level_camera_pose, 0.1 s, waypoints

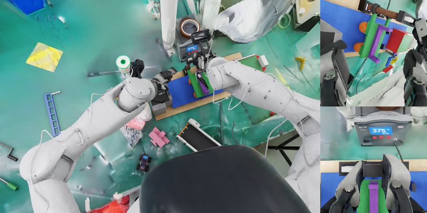R 162 866 419, -22 72 66, 95 0 31, 23. L 36 850 310, 49 70 51, 49 -71 50, 70. Camera 1044, 0 98 22, 100 0 0
R541716355478572566595500531023 L509712328549570551549429550070

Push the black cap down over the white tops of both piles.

R541717355478572566595500532000 L509713327549570552549429550070
